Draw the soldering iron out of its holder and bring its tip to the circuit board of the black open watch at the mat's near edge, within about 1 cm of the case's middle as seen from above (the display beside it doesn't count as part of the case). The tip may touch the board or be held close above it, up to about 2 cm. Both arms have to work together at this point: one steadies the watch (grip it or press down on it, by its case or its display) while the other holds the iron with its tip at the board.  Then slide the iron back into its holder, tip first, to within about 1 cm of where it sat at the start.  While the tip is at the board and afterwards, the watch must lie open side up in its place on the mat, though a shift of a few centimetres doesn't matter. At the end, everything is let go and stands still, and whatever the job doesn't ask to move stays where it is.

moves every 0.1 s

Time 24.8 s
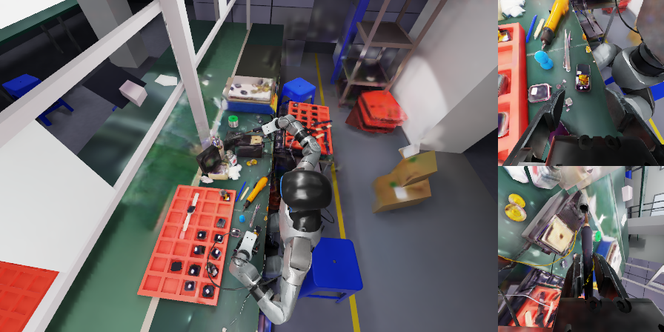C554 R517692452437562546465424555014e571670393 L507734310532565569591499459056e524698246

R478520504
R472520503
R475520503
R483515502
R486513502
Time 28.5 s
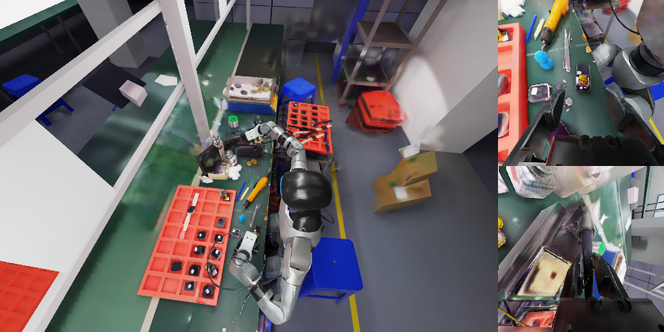C554 R497704455438563546464425555014e555673397 L507734310532565569591499459056e523698246

hold
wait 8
R498501499
R496502500
R493504500
R492505500
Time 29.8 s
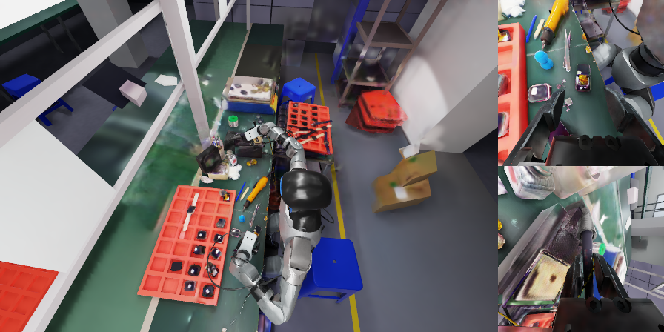C554 R496705455437563546465425556014e554674397 L507734310532565569591499459056e523698246

R493505500
R494505500
R496503500
R498502499
R499501499501500500521
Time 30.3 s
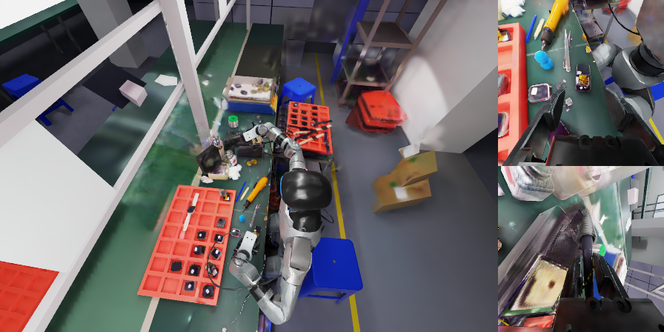C554 R494706455437563546465425555014e551675397 L507734310532565569591499459056e523698246

R499501499501500500521
R500501501500501500515
R503502503
R503502503
R502502501
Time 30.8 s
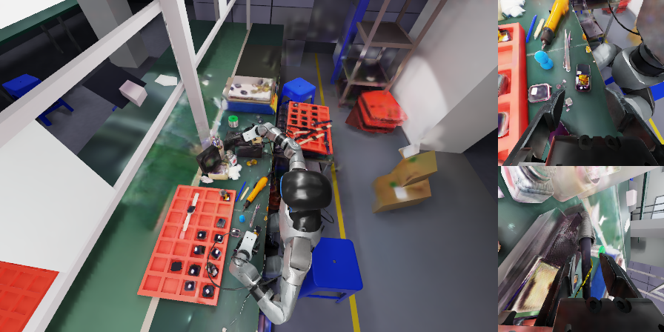C554 R493706455437562546465424555033e552675397 L507734310532565569591499459056e523698246

R501502500
R505495497500500500510
R509490493500500500510
R513479488500500501520
R512468486501499503516
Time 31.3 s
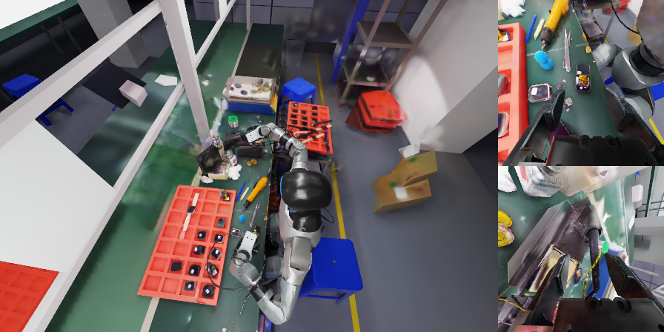C554 R500705452440566546462426556053e558673397 L507734310532565569591499459056e523698246

R513464484501499504523
R512462484502499505516
R511467486501499505517
R510472489501499504510
R505481495501500503505
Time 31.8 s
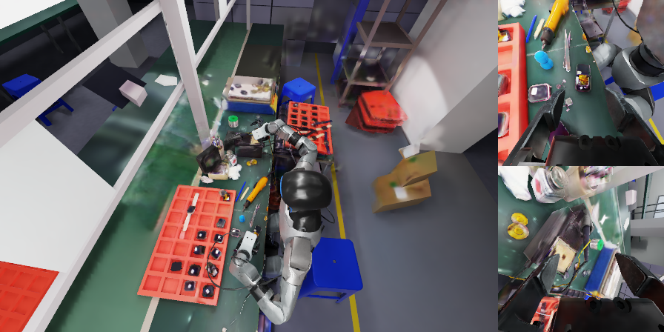C554 R506694446438564545463425555081e568670394 L507734310532565569591499459056e523698246

R502489498
R501495501
R501497501
R502498501
R502498501
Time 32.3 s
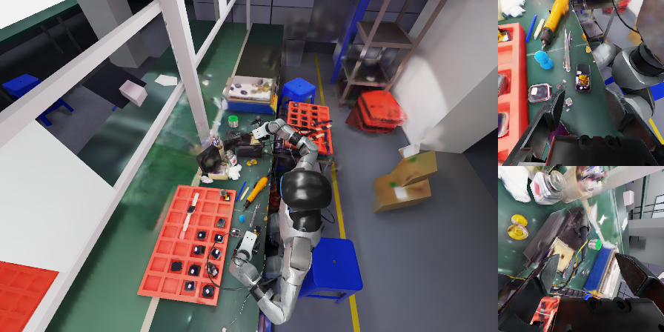C554 R506693446437563546464424555081e569670394 L507734310532565569591499459056e523698246

R502498501
hold
hold
hold
hold
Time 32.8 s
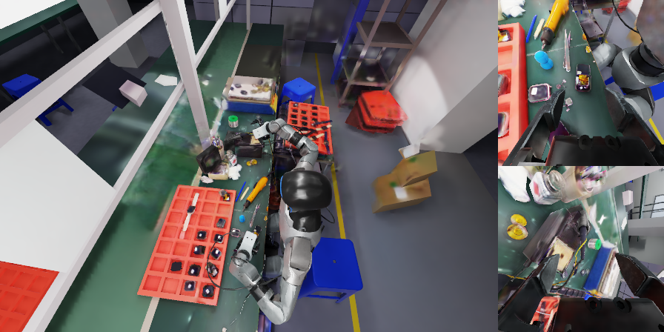C554 R506692446437563546465424555081e569670394 L507734310532565569591499459056e523698246

hold
hold
hold
hold
hold
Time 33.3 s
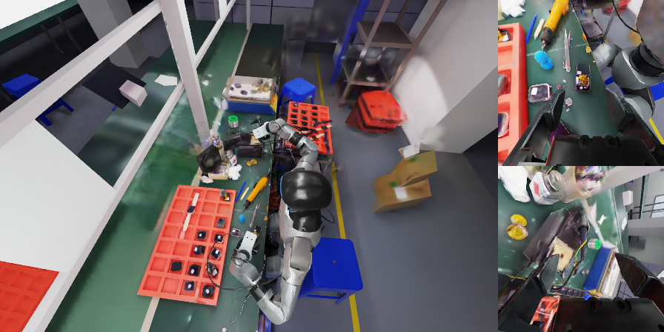C554 R506692446437563546465424555081e569670394 L507734310532565569591499459056e523698246

hold
hold
hold
hold
hold
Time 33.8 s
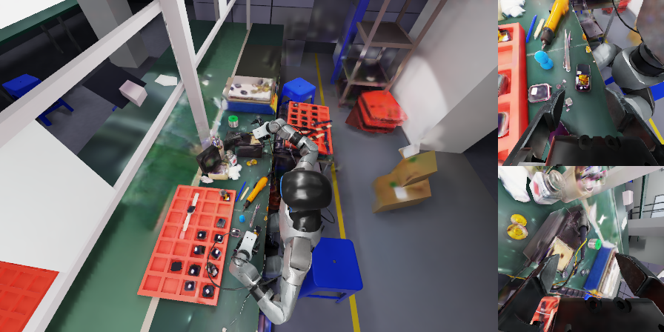C554 R506692446437563546465424555081e569670394 L507734310532565569591499459056e523698246

done
